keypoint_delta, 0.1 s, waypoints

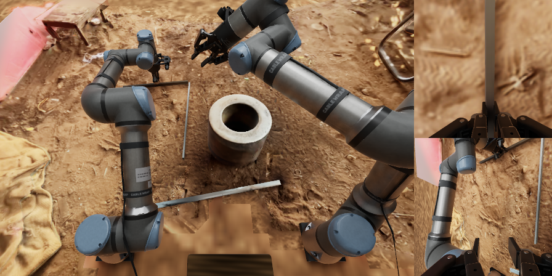R -36 499 634, -71 71 1, 71 71 0, 44. L -306 910 944, -1 100 0, 12 0 -99, 11. Camera 941, -1 85 52, 100 1 0

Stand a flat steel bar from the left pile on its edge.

R500500501504503499497496498 L500505500498500511502500489
